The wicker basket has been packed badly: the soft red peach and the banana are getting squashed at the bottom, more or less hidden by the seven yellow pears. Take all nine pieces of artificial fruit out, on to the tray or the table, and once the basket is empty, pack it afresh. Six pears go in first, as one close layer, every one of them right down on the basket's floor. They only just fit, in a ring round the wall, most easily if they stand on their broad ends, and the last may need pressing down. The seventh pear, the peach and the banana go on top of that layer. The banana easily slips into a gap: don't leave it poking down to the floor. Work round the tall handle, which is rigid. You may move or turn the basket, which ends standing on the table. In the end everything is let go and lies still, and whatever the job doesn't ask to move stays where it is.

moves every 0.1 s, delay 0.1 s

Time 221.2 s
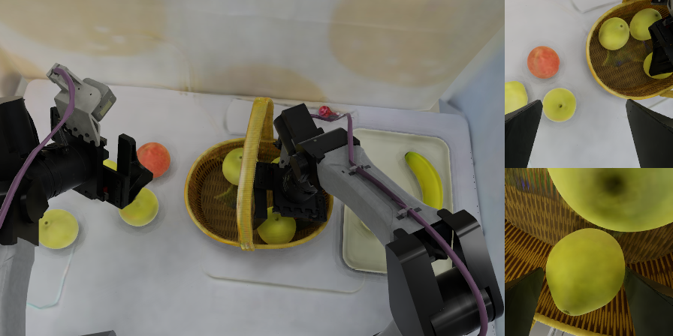C566 R512709312471596498596530500079 L455663324549563560586477454084

R507467506504499501500 L491517504481482503500
R507454515510499502500 L489518504481481504500
R504457519513498503500 L490513504486484504500
R506454524517497503500 L490512504488485504500
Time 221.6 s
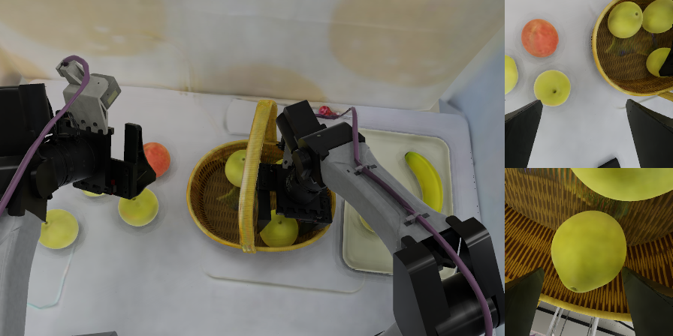C566 R513702312470595498595530501079 L454667324541574553591472469084

R508453523518496503500 L490511503487485504500
R509454523519497502500 L491511503487486504500
R511450524523496503500 L491513504485484504500
R514449523524495503500 L491514504483482504500
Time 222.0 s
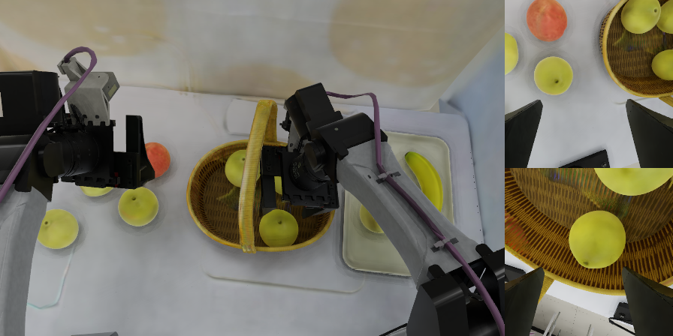C566 R515691316468594511594532509079 L452671325533583546594471484084

R513460519519496502500 L492510504488485504500
R518460517520495502506 L491511503488485504500
R523459514521494503506 L491511502486484505500
R521462512519494503500 L492510503488487504500
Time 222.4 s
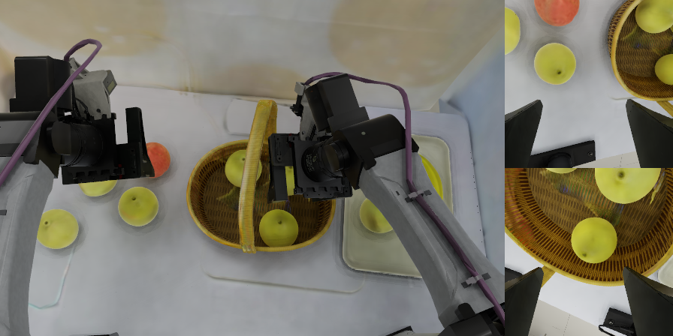C566 R521680320465589528593531517084 L451674325525590534596472503084

R524463507520493503500 L492511503488486504500
R527465503520491504500 L491510502487485505500
R527469501518491504500 L492509503488486505500
R529473497519490503500 L492512504486485505500
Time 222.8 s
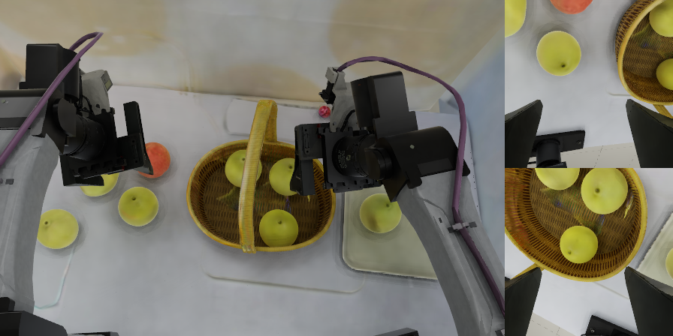C566 R529671322462582542592530525084 L450677326521595525596475516084

R530477495519488503500 L492513503485484505500
R524482495516489502500 L492511503488487505500
R524482497518488502500 L492513503487486505500
R528483499519488502500 L491513503485484506500
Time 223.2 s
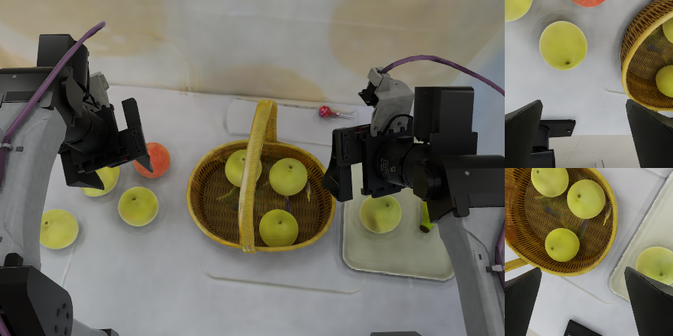C566 R539666322458574552590527534084 L449680326517598512593480530084

R521486499515490501500 L492511503488487505500
R517485500516489501500 L492513502487486506500
R517486500516489502500 L491513501486485506500
R514489500513492502500 L492512502489488505500
